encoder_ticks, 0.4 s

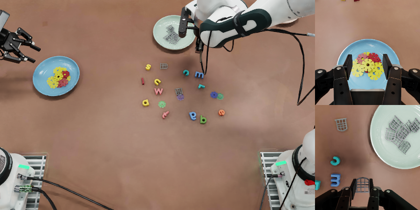R joints 12 27 22 -117 -20 144 -33, 508 -197 89, 6 1 -100, 98 -18 6, 30. L joints 66 20 -52 -135 -35 117 139, 429 456 163, -17 -77 -62, -98 22 0, 53. Camera -214 -5 1083, 42 -1 -91, -2 -100 0
2181,2356,2295,713,1822,3688,1674,30,2799,2277,1458,517,1652,3374,3626,53

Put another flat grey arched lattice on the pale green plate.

2209,2501,2285,945,1822,3589,1613,0,2799,2277,1458,517,1652,3374,3626,53
